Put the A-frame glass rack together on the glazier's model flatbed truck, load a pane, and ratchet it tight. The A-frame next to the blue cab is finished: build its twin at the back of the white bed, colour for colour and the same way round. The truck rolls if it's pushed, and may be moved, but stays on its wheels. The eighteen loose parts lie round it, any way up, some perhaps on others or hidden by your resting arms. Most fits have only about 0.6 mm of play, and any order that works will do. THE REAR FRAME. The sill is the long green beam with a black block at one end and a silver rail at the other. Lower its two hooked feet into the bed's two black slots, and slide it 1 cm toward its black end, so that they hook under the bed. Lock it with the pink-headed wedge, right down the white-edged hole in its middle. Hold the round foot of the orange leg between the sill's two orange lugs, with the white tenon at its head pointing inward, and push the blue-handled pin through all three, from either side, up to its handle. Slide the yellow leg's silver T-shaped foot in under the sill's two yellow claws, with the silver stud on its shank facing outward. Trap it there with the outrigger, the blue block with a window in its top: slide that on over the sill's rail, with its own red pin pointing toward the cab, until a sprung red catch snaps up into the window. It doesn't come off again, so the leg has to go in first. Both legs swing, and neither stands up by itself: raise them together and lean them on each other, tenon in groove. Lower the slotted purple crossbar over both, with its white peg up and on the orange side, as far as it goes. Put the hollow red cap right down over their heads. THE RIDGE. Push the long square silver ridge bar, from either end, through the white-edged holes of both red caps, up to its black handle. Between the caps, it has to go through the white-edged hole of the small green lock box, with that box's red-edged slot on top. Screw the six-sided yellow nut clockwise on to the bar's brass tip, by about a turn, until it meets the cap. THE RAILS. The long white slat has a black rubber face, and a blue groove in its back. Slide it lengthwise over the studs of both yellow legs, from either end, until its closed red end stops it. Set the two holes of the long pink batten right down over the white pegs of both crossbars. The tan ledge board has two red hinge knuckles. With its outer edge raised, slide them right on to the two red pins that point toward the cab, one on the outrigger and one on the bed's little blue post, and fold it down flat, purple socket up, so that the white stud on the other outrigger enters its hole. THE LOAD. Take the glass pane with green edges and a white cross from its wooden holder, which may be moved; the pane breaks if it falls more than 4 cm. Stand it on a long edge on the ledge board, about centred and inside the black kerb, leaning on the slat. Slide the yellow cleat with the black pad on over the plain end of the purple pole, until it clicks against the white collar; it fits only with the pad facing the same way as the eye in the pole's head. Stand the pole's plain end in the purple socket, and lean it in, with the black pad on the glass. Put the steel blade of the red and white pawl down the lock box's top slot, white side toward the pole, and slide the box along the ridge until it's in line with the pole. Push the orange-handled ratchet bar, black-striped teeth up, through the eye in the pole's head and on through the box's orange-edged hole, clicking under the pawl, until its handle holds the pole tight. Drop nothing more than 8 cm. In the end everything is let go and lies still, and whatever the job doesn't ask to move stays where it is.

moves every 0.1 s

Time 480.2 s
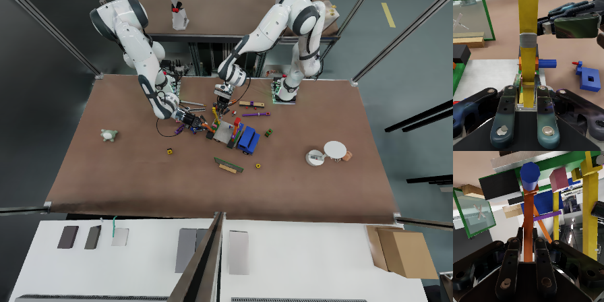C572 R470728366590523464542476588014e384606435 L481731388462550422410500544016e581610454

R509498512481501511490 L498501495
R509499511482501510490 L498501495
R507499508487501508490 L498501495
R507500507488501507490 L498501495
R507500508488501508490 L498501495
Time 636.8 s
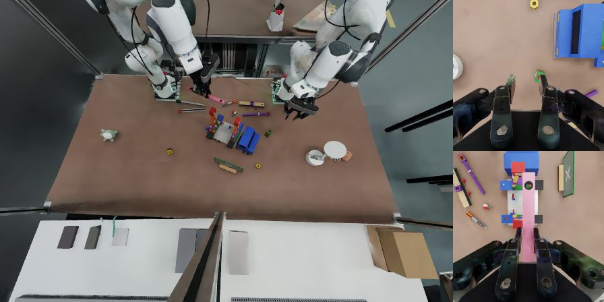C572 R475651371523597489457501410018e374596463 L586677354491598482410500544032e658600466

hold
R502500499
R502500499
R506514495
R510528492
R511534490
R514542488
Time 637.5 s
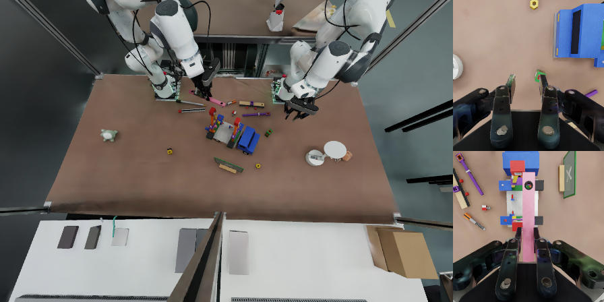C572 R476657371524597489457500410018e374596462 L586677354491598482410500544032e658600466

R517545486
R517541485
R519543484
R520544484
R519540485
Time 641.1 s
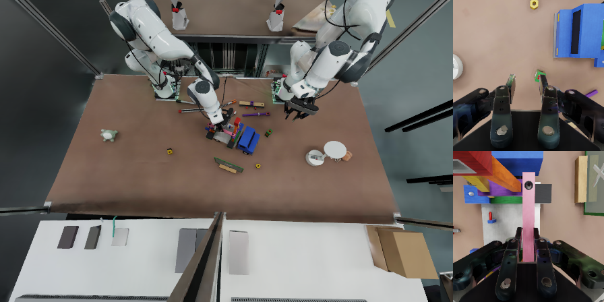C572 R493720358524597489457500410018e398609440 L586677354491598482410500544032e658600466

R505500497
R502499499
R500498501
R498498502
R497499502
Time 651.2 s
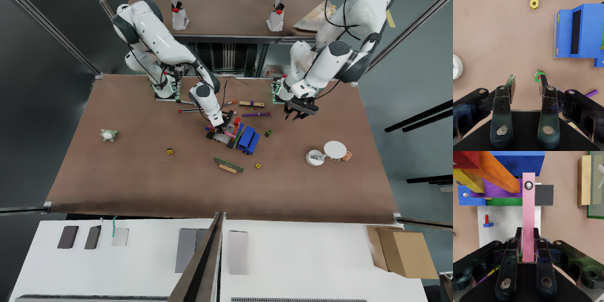C572 R494725358525596488457500410018e400610439 L586677354491598482410500544032e658600466

R499502502500500501516
R499502502500500501516
R499502502500500501516
R499500501500500500508
R499497498
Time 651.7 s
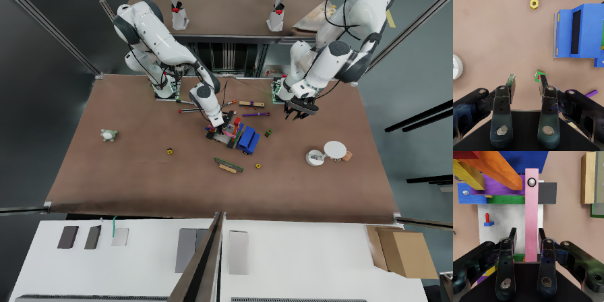C572 R494727359525596489457501410034e401611438 L586677354491598482410500544032e658600466

R499494497
R499494498
R498495498
R498495498
R498495499
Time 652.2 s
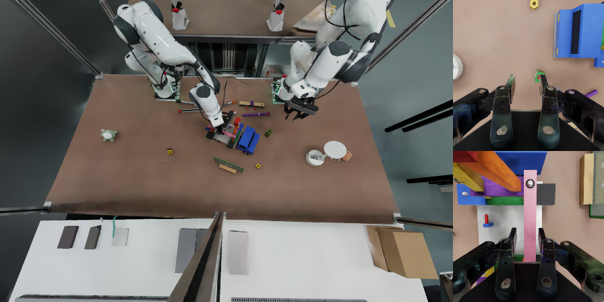C572 R494727358525596489457500410034e401611438 L586677354491598482410500544032e658600466

R498495500
R499496500
R499497501
R499499501
R498500502
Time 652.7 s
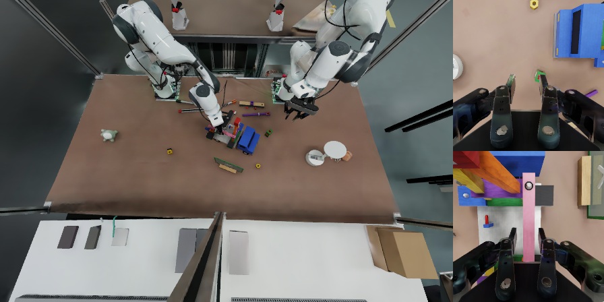C572 R494725358526596488457500410034e400610439 L586677354491598482410500544032e658600466

R498501502
R498501502
R498501502
R498501502
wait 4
R497489502
R494478503
R498467514498496501500
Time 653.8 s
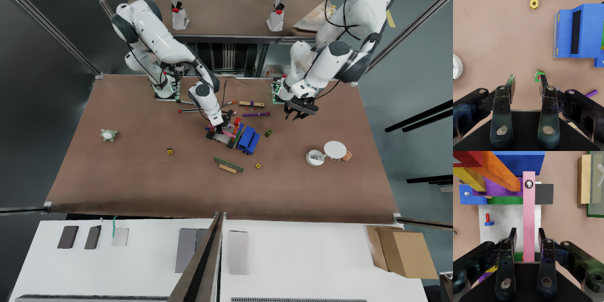C572 R493723358525596489457501410034e399609440 L586677354491598482410500544032e658600466

R504461524496493502500
R512466534493487504514
R517474539490483506514
R514486531491485506513
R516492530491485507500
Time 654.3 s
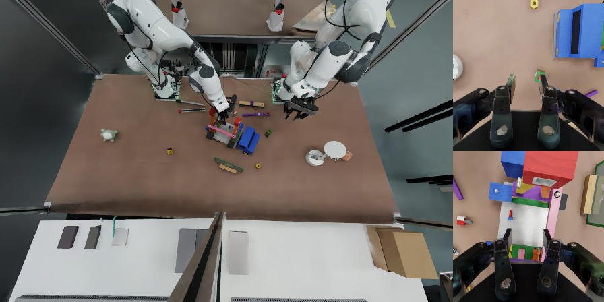C572 R498711371524596486472493404048e396604448 L586677354491598482410500544032e658600466

R518493529490483507500
R516495522491486506500
R519492525491485506500
R520490527490483507500
R517491522491486506500
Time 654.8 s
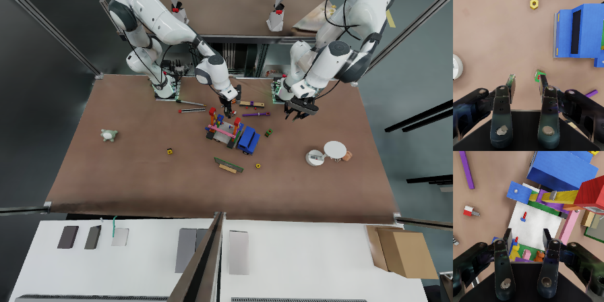C572 R505709382520596482492483402048e396604451 L586677354491598482410500544032e658600466

R521489525491484507500
R524488526490483508500
R522489519491485507500
R526488522491484507500
R528489523490483507500
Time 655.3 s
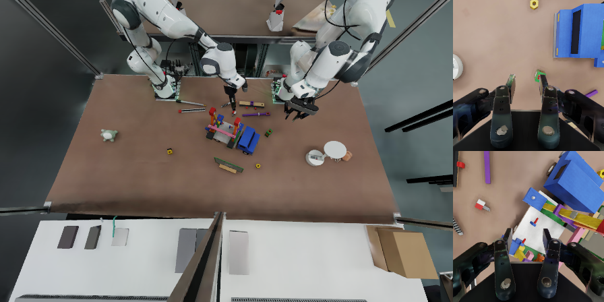C572 R511706394515596478513476404048e398603455 L586677354491598482410500544032e658600466

R525491517491486506500
R529495521491484507500
R532499523490483508500
R530501517491485507500
R535508520491484507500
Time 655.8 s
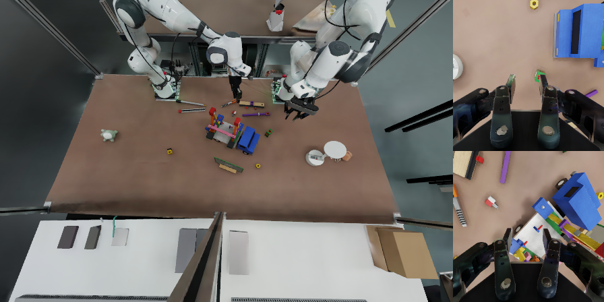C572 R517703406512595472534470411048e400604458 L586677354491598482410500544032e658600466

R538514520491483508500
R535514515492486507500
R537520517492485508500
R538523518491483509500
R535521513492486507500
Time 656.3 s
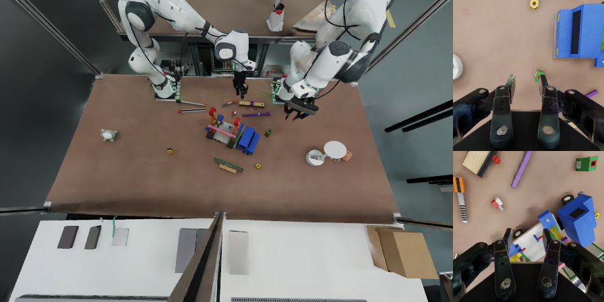C572 R523707415508594468552469421048e406606459 L586677354491598482410500544032e658600466

R536525515492485508500
R537528516492483509500
R534524512493486507500
R536527515493485508500
R537529517492483509500
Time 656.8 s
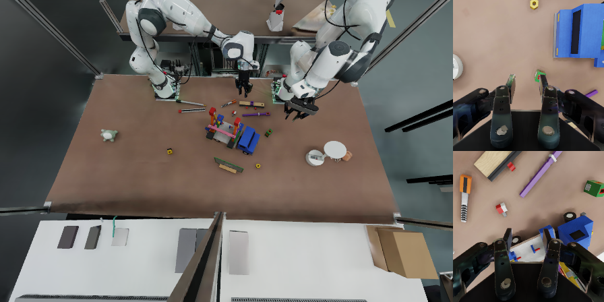C572 R529716424504593464569471434048e414612460 L586677354491598482410500544032e658600466

R534525513493486507500
R536528517493485508500
R537530518493483509500
R534525514494486507500
R533524513494488506500
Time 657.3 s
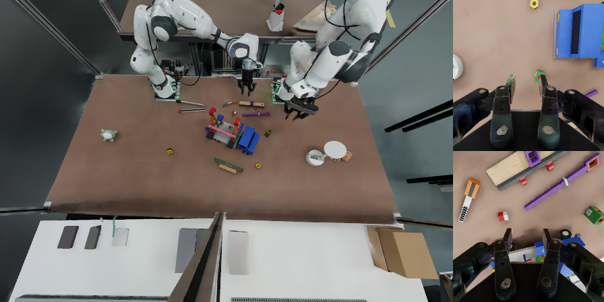C572 R535725433500591459585478452048e424620462 L586677354491598482410500544032e658600466

R531522510494489505500
R530522510494489506500
R530522511495489506500
R531523512495489506500
R531524512495489506500
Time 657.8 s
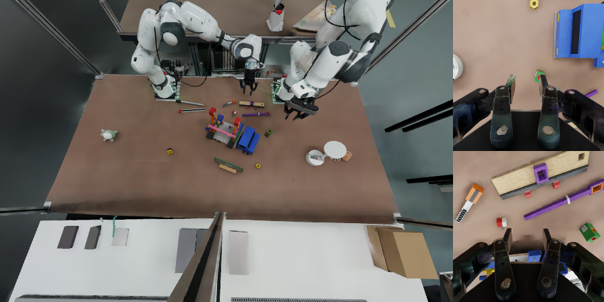C572 R540731439497589455592486465048e430627465 L586677354491598482410500544032e658600466

R531524512495489506500
R531525512495489506500
R531525512495489506500
R531526511495489506500
R530526511495489506500
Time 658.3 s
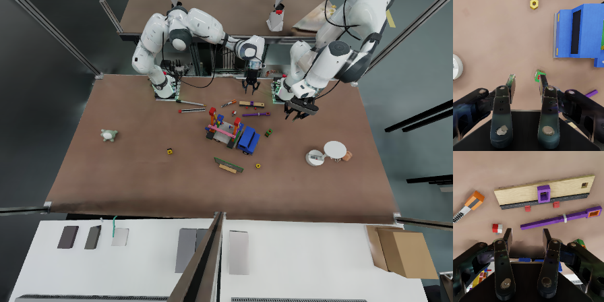C572 R545737446494588452598495478048e436636468 L586677354491598482410500544032e658600466

R530527510495489505500
R528527508496492504500
R527527505496494502500
R526527503497496501500
R525527502497496500500
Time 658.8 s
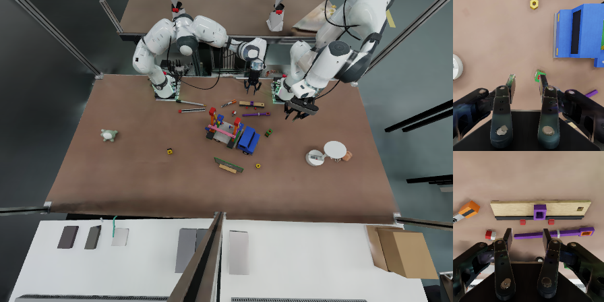C572 R549744451493587451599501488048e441646471 L586677354491598482410500544032e658600466

R522527497497497499500
R518525492497499499500
R515522489497499498500
R514519488497499498500
R514515488497499498500
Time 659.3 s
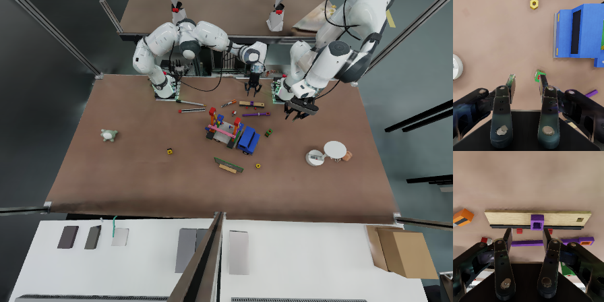C572 R551750451492586450599503489048e443651472 L586677354491598482410500544032e658600466

R514514488497499497500
R514515487497499497500
R514517486497499497500
R514517487497499497500
R515516488498499497500
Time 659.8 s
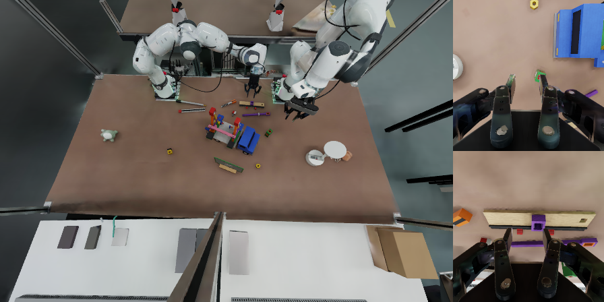C572 R550752450491586450599503489048e444653472 L586677354491598482410500544032e658600466

R516514490498499496500
R516512491498499496500
R516511491498499496500
R516510492498499496500
R516511492498499496500
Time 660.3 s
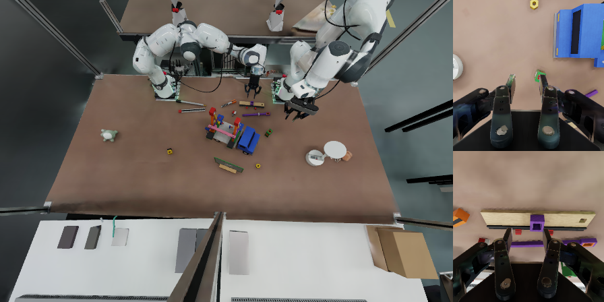C572 R551753449492586449599503489048e444654472 L586677354491598482410500544032e658600466

R513511493499500497500
R510508496
R507504498
R504499501
R501497503
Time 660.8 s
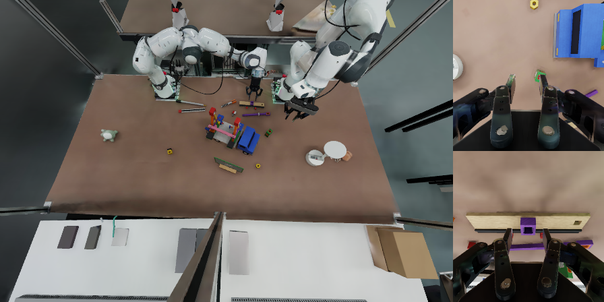C572 R555756447494585448599500490048e445659471 L586677354491598482410500544032e658600466

R499496503
R497497502
R496498500
R495499499
R495499499
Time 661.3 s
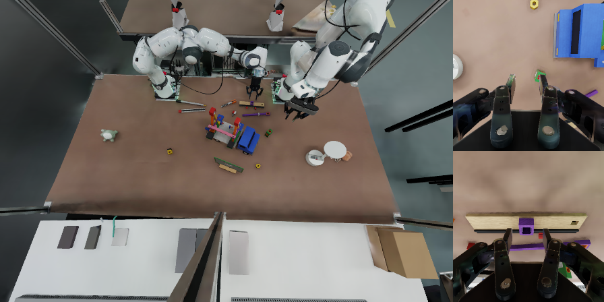C572 R555756447495586449599500490048e445659471 L586677354491598482410500544032e658600466

R495499500
R496499500
R496499501
R497499500
R497499500
R498499500
R498498500
R498498500
